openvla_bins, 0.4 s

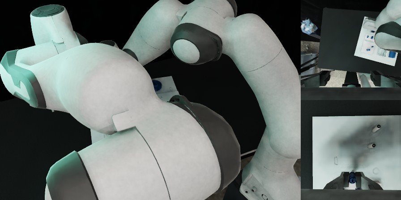R -154 8 1271, 0 69 73, 98 -15 14, 12. L -221 5 869, -2 69 73, 89 -32 33, 78. Camera 961, 0 -69 -72

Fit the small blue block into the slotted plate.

128 128 128 128 128 128 0 128 128 128 128 128 128 255
